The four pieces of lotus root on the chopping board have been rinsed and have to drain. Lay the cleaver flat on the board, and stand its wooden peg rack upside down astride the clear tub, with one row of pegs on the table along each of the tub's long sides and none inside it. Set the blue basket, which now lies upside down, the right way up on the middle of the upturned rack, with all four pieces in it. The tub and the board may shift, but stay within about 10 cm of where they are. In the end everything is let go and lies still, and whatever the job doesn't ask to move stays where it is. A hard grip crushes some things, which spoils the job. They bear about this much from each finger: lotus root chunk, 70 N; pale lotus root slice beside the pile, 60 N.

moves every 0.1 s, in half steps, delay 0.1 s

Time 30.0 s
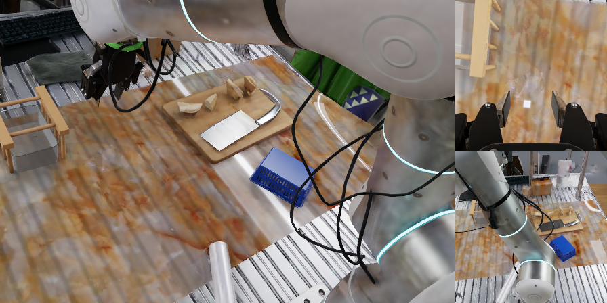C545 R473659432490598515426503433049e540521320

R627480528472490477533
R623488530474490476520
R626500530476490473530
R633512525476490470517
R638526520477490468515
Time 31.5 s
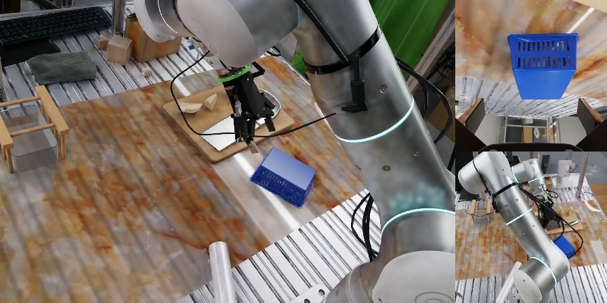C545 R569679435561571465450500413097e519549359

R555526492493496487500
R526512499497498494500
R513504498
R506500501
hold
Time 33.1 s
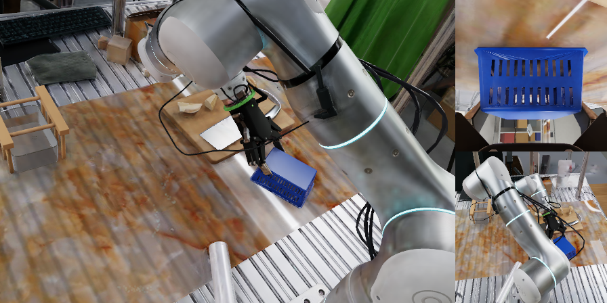C545 R579692434568564464452500412090e514562364

R498502499500500500460
R498502499500500500460
R498488499
R497474501
R475452511505494512490
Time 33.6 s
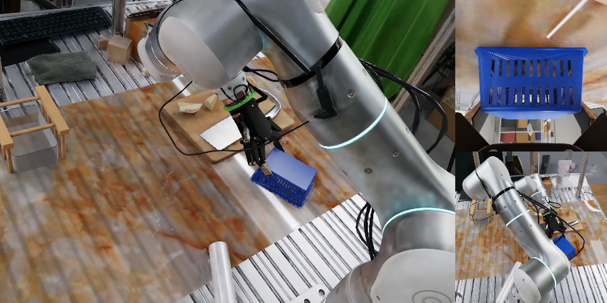C545 R579692433568564463452500412090e515560363

R457436524510486524490
R426418534515478538490
R406410536517472547490
R396410533518470554490
R396414526514470556490
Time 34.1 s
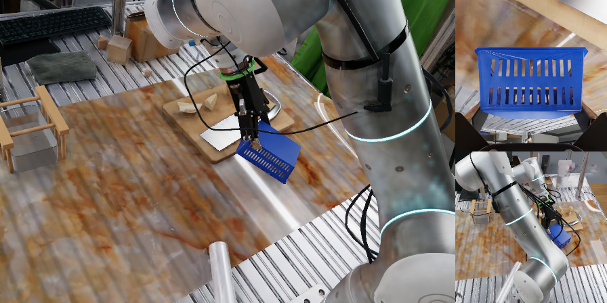C545 R563677442553583482470499405090e527538351

R405426513510470559490
R410434509508470559490
R419450493502470561490
R424460489500468562490
R433476476495470562490
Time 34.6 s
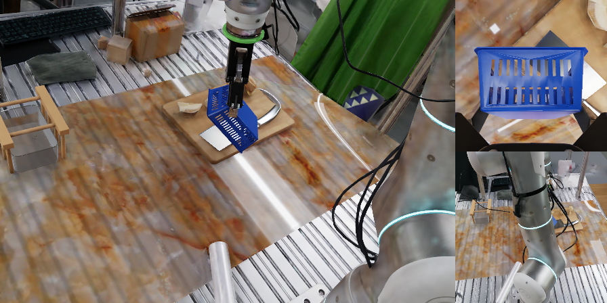C545 R539661448509600499501499400090e559514341

R441488471493472561490
R451502465491474557490
R458512465487474555490
R466528462483474550490
R477540468482476547490
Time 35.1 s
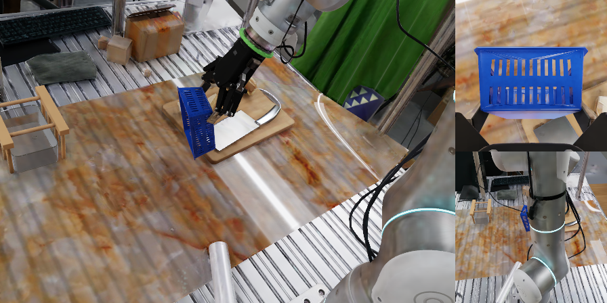C545 R520661435458589484533499406090e571513347

R483554465480476544490
R489568459475476541490
R495574468479480529490
R503578479484486521490
R501558489492494509490
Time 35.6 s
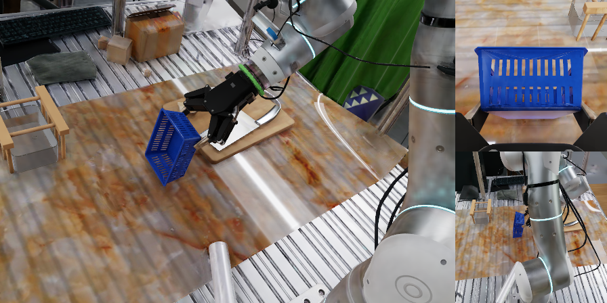C545 R512672424435564459554501416090e557527371

R505546498
R502520501
R502506501
R502502501500500500514
R502504501500500500508
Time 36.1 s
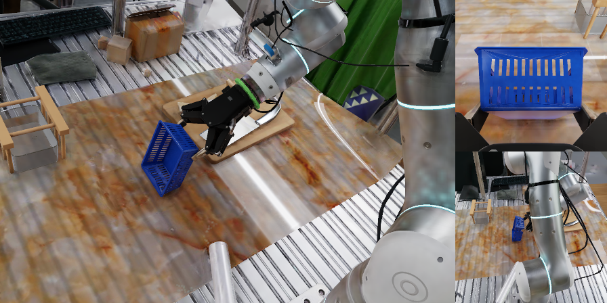C545 R512679423434561456555500417090e555533378

R502504501500500500508
R502502501500500500505
hold
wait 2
R509490508
R520480514
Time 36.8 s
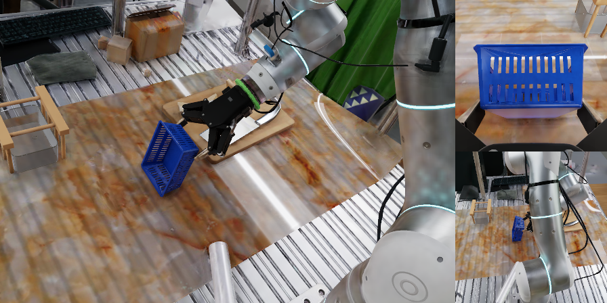C545 R513679423434561456555500417098e555533379

R539460529
R554442539
R537422544505500496500
R517412539506502494500
R468434544516500484500
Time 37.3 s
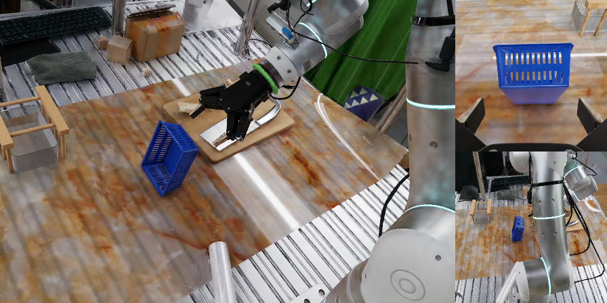C545 R521668428435562456555498416098e559530377

R439466551523500472500
R402482548529496461494
R385490545531496453494
R385490534532494451477
R393492522529492452482
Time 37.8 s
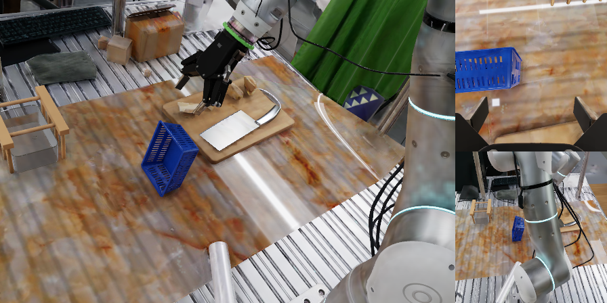C545 R509663445460588474549497413092e553523359

R412496510527494456463
R427500507527496456480
R444504489528496451471
R451504481529496445488
R460506461530496443490
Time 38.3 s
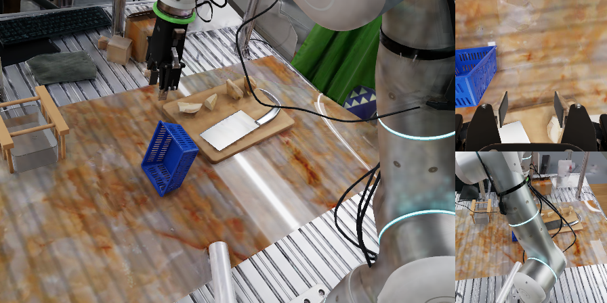C545 R494662449501600497546497411050e535527341

R471506449530496443500
R488506431528498442500
R500504427528498442500
R505504427526496446500
R506504428523498451500
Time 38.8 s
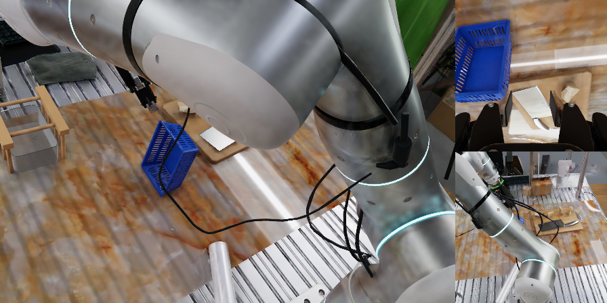C545 R493662436547586520543497410044e516542320

R506504448515498465500e463558452
R499504469510496478500
R498500487506498490500
R500500496
hold
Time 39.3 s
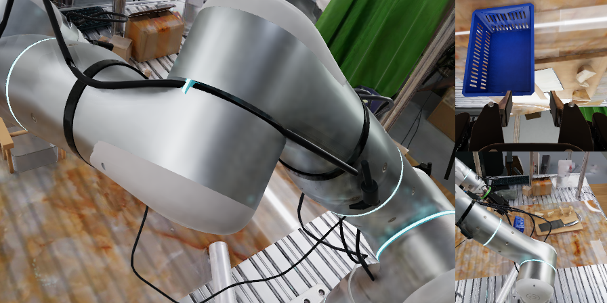C545 R494662426565571528543497410044e509553310

hold
hold
R500514500
R500532500
R504570497
R508600498
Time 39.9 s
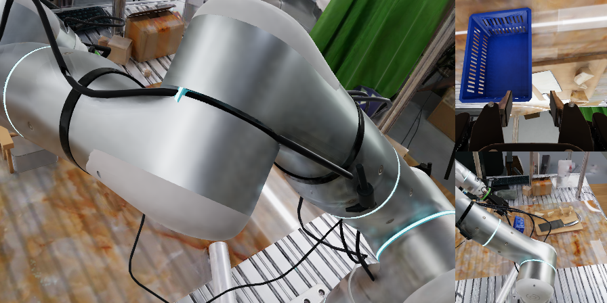C545 R493666427564571529543498410044e507555309

R530600503
R546586512
R548558513
R544540511
R527520506498500499460e501498507
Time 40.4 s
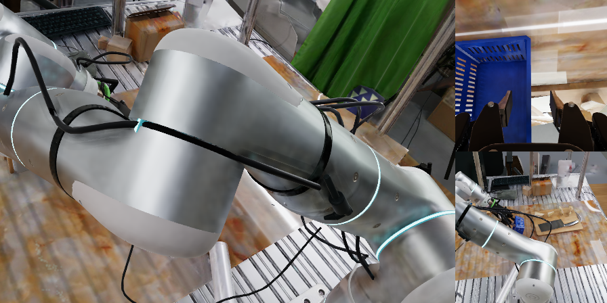C545 R498684429564571529543498410044e503562310

R513508501498500499460e502494505
R505502498500500500460
R500500500500500500475
R501500498500500500492
R499500497500500500495
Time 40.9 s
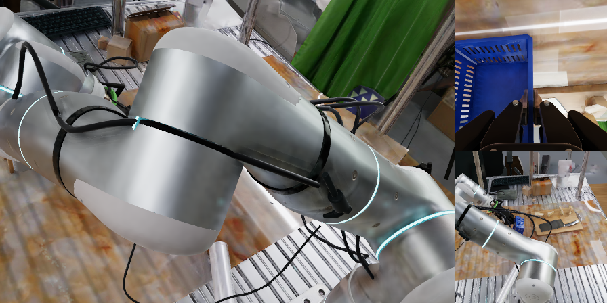C545 R501687429565570529543497410005e503562311

R498500499499500502495
R498500499500500500495
R500486500
R500474500
R481448505497510510495
R464428512492522518495
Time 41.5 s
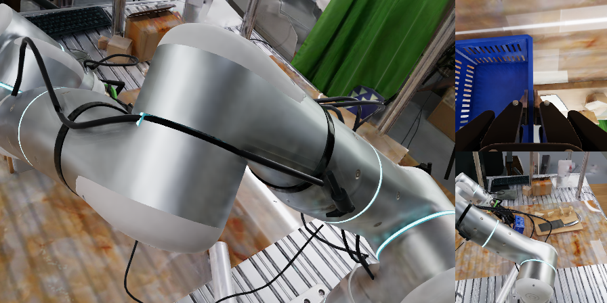C545 R501684428565570528542496409005e504560312

R430412530490536534495
R410404541489546544495
R399404549489550549495
R400404551493550549495
R404414549498550549495
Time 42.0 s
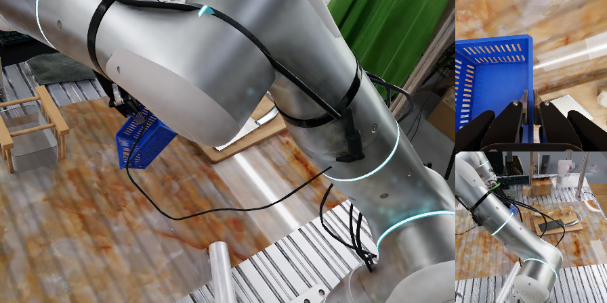C545 R486666430547588498508493401005e510550332

R409422538499550550495
R419436530504550550495
R425448527506550550495
R433468508508552546495
R439486498512552544495
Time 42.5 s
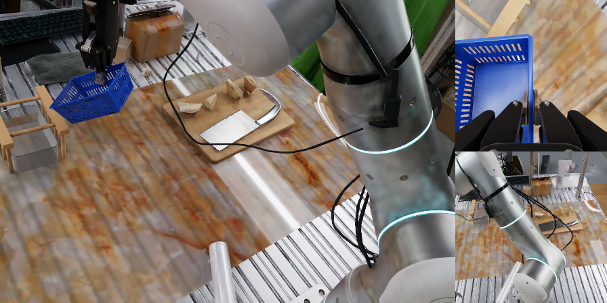C545 R463651439502599490467491406005e522538340

R441506483516550541495
R444522473517550539495e545452413
R447540463522550535495e523476403
R448554457523548532495
R456564452521542523495
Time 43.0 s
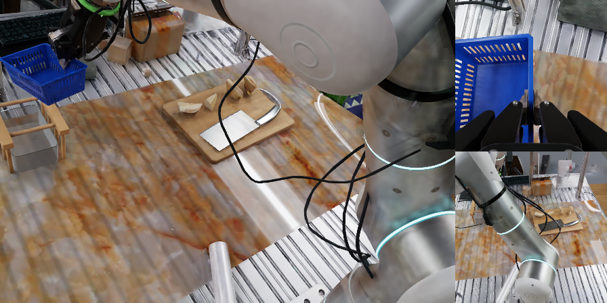C545 R443650442464591518430487429005e530528322

R463568461521536519495
R482574479516520509495
R499586486507506499495
R506566497
R507542504
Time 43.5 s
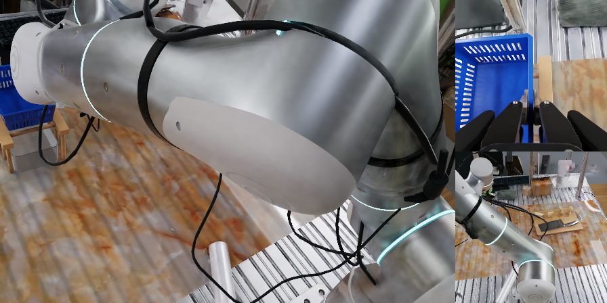C545 R436665435458583537419484444005e521538306

R501518503501500498529
R498506503500500500529
R498502503500500500529
R498500503500502500516
hold
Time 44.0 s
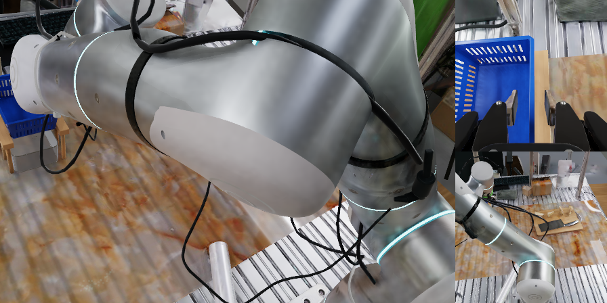C545 R436668436459583537418485444033e518540307

hold
hold
hold
R507488495
R514474487
R522448478
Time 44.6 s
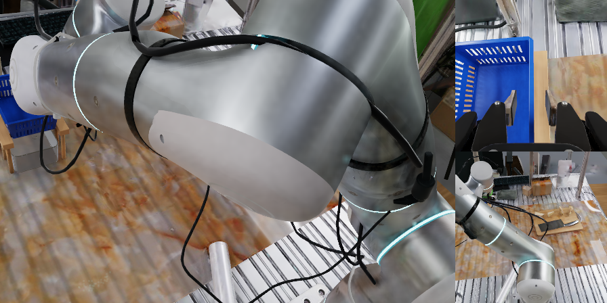C545 R437667435460583538418486444034e519540306

R529428473
R536440493497492498500
R541464512494486494500
R567494552486476488500
R584516575480464482500
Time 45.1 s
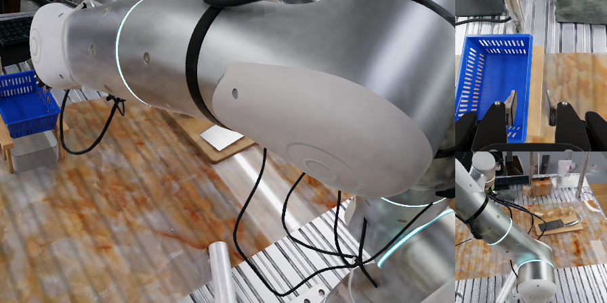C545 R444658432461587531424489436034e529531308

R602522601478460478512
R608520614480454475512
R609522612484450471527
R612528614491450467516
R614534603495450465518
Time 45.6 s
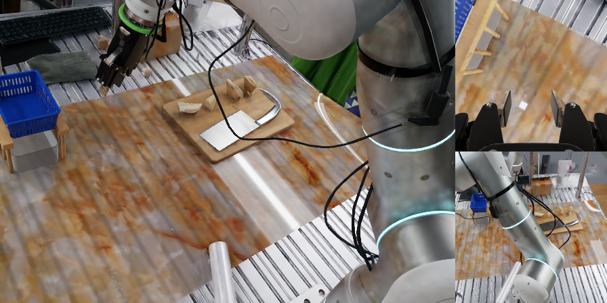C545 R471666451478598501458492410054e529531339

R616540591497448464500
R620542581502448464500
R623544572504450465500
R615542556505456466500e483532527
R611542544506460469500e485522510
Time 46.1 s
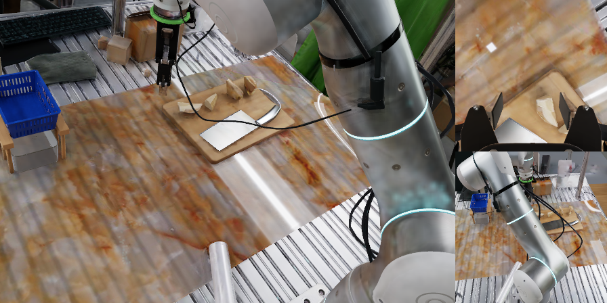C545 R502674471511599499504499400065e523543356

R575534522504472481500
R556528506501484487500
R530514501499492493500
R510506499
hold
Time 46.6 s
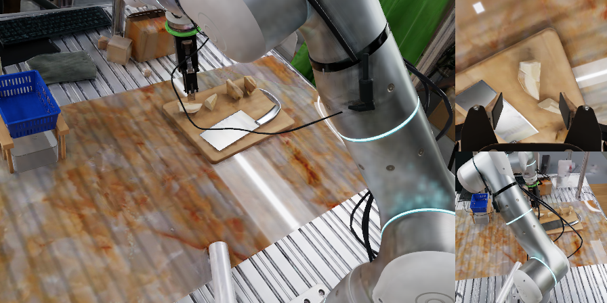C545 R516679476524597505523500403065e521546357

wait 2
R503510499
R504520500
R512542500
R515562497
R523572497498500499500
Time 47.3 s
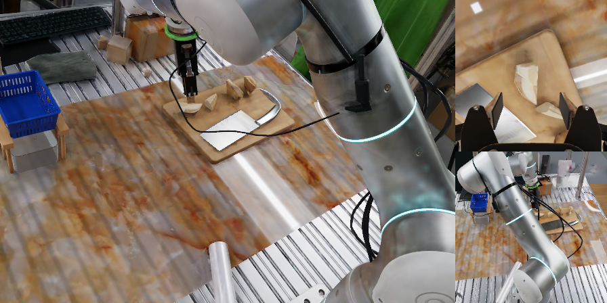C545 R516683477523597507524501403065e520548358

R525574496
R521556496498498499500
R516540495
R506520497500500500460
R503508499500502500460
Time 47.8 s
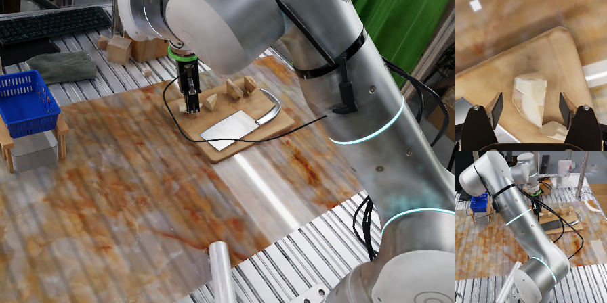C545 R520696477524597506525500403064e517553360

R502504497500502500460
R499502497500500500460
R499502497500500500468
R499502497499500502468
R499502497499500502468
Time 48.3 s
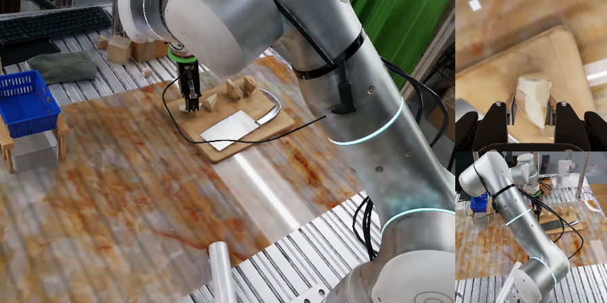C545 R520696477524597507525500403033e517553360

R499488497
R499474497
R489438496
R479408497
R440398484502494501490
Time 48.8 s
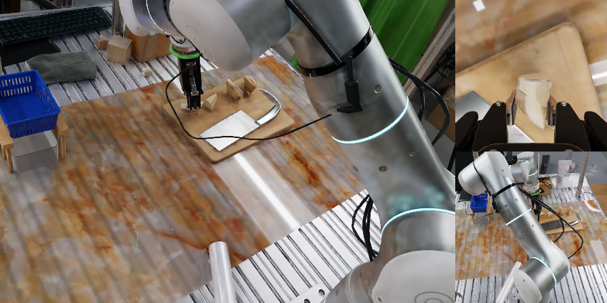C545 R520690475524597505525499403033e518550358

R408402471503490502490
R381412454503486504490
R375418445501484503490
R375422445501484503490
R372424446503484502490
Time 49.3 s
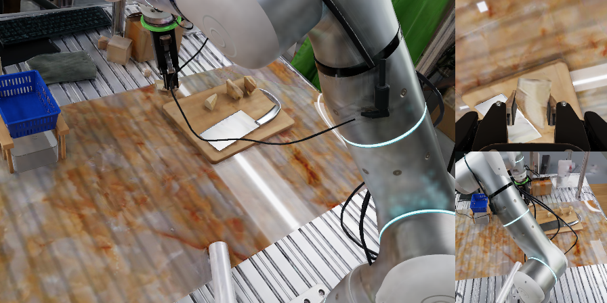C545 R500671465524597506531499405033e521542348

R369430440503484502490
R365436433501484503490e503488470
R365448431501484503490e499496474
R363454430501484503490
R364466423501482503490
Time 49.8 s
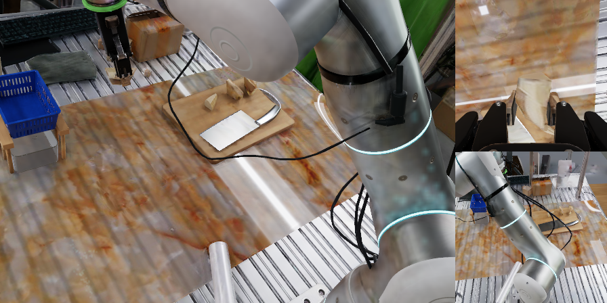C545 R473657449523597509541499409033e520540340

R364474423502482501490
R369486419502482501490
R367494418502482501490
R383504422502484501490
R393510433501486503490
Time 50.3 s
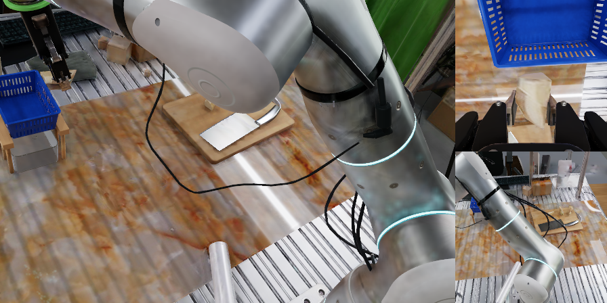C545 R444654430521597512552499414033e515545335

R432536457500490500490
R462556478
R488570493
R499572497
R505558498
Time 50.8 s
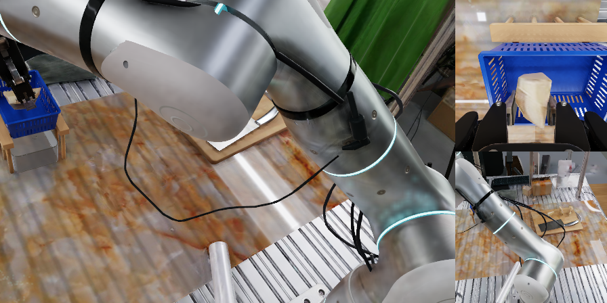C545 R431664423520597514556500417033e509552333

R505546498
R503524499500500500514
R500508500500500500510
R500500500500500500510
R499498502502500501505
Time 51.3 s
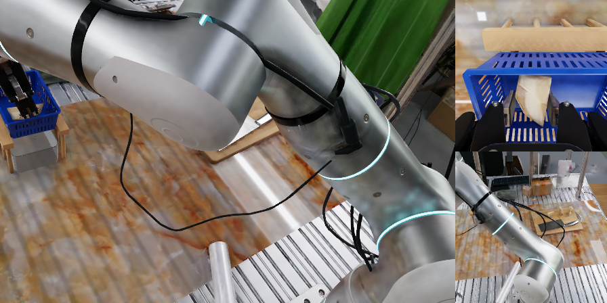C545 R432672422521597513556500417041e508555333

hold
hold
R499496502
R499496502
hold
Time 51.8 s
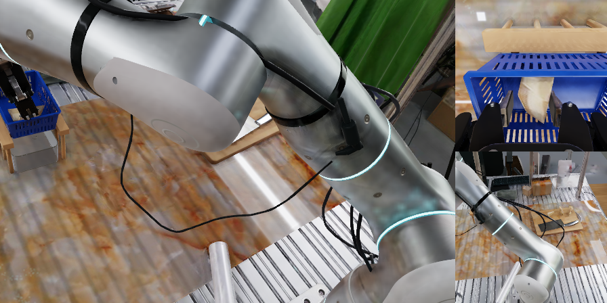C545 R432672422520597514556500417042e508555332

hold
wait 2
R500484500
R500470500
R500440504
R501416510499502502500
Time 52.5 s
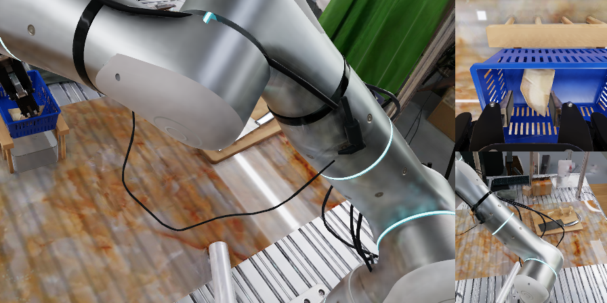C545 R433669422521597514556500417042e509553332

R524430534500514504500
R546452561501524507500
R588478584497536505500
R612492595497542505500
R624494607498546503500
